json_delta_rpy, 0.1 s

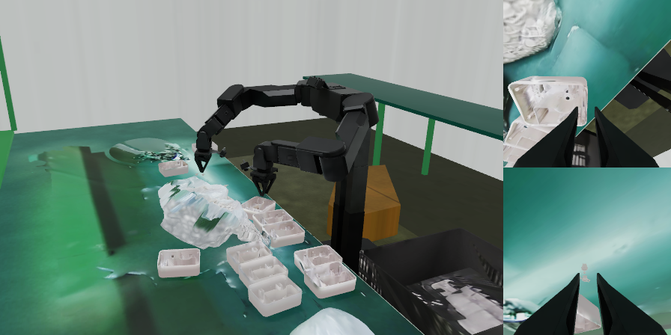R 524 -251 35, 8 -4 -100, 44 90 0, 26. L 387 165 67, 0 -1 -100, -82 -57 1, 25. Camera 998 1680 765, -33 -88 -34, -94 35 0

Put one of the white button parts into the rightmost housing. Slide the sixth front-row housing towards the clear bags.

{"left": {"position": {"x": 0.3, "y": -0.3, "z": 0.1}, "rotation": {"roll": -0.2, "pitch": -0.2, "yaw": 0.1}, "grip": 0.26}}
